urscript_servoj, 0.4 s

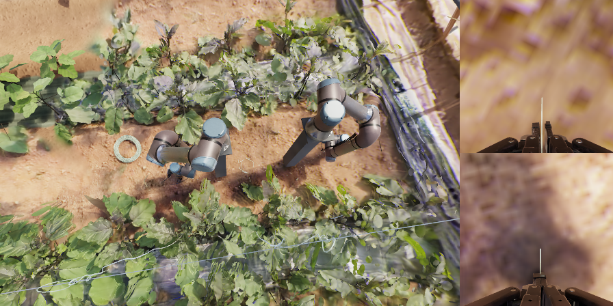R joints -25 38 70 -199 -88 -189, 0 -641 79, 3 -1 -100, -96 26 -4, 1. L joints 166 35 69 -193 -86 141, -71 677 87, -8 0 -100, 90 44 -7, 8. Camera 475 -292 2102, -30 4 -95, 14 99 0
servoj([-0.4391, 0.6647, 1.2303, -3.4666, -1.5413, -3.3040]) # right
rq_move(252) # right
servoj([2.9054, 0.6118, 1.1980, -3.3681, -1.4941, 2.4677]) # left
rq_move(231) # left

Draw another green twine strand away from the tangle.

servoj([-0.4490, 0.6589, 1.2411, -3.4731, -1.5416, -3.3138]) # right
rq_move(255) # right
servoj([2.9054, 0.6123, 1.1972, -3.3679, -1.4941, 2.4677]) # left
rq_move(230) # left
